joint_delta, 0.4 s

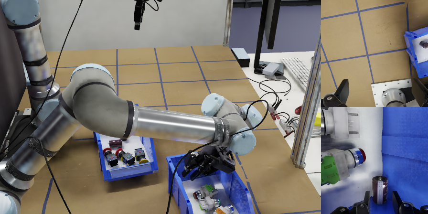R joints 98 -46 63 -70 -84 89, 563 -127 91, -61 3 -79, -79 -14 60, 35. L joints -70 -84 -79 -113 94 30, 423 408 435, -11 4 -99, -15 -99 -2, 88. Camera 374 -1120 990, 8 85 -53, 100 -9 0

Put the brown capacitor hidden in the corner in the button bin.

R503489566446501502499
